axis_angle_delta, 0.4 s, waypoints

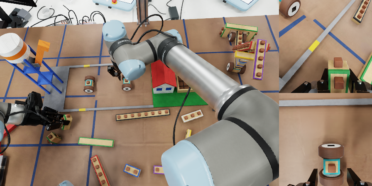R 612 86 75, 0 0 -100, 3 -100 0, 48. L 411 350 61, 8 -67 -74, -76 -52 38, 32. Camera 192 -19 828, 41 5 -91, 0 -100 -5

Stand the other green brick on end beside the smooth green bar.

right position: 0.0 0.0 0.0; gripper: 4.8
left position: 0.0 -6.1 0.7; rotation: -0.64 -0.48 -0.61 31.2; gripper: 0.0
